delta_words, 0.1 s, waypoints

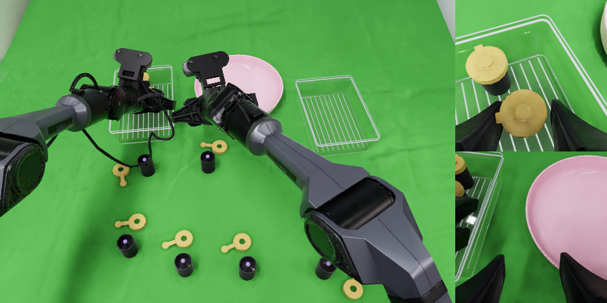R -40 609 543, -20 71 68, 96 0 29, 48. L -177 658 616, 17 69 71, 97 0 -24, 40. Camera 688, 0 82 57, 100 0 0

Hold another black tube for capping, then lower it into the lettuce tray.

R up 1 near 1 tipaway 0 open 1 L left 1 up 2 away 1 tipaway 1 ccw 1 open 1
